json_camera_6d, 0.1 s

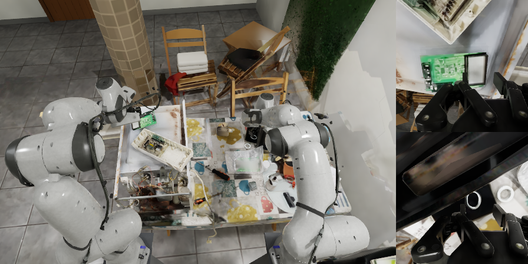R 367 6 1500, 1 57 82, -69 60 -40, 54. L -344 -62 1215, 6 38 92, -97 25 -4, 52. Camera 1319, -1 -56 -83
{"right": {"position": [0.367, 0.006, 1.500], "rotation": [0.719, 0.567, -0.401, -0.695, 0.596, -0.403], "gripper": 0.054}, "left": {"position": [-0.344, -0.062, 1.215], "rotation": [0.244, 0.893, -0.378, -0.968, 0.246, -0.042], "gripper": 0.052}}

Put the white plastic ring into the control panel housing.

{"right": {"position": [0.367, 0.006, 1.500], "rotation": [0.719, 0.566, -0.403, -0.695, 0.596, -0.402], "gripper": 0.055}, "left": {"position": [-0.342, -0.078, 1.185], "rotation": [0.247, 0.883, -0.399, -0.967, 0.252, -0.041], "gripper": 0.052}}
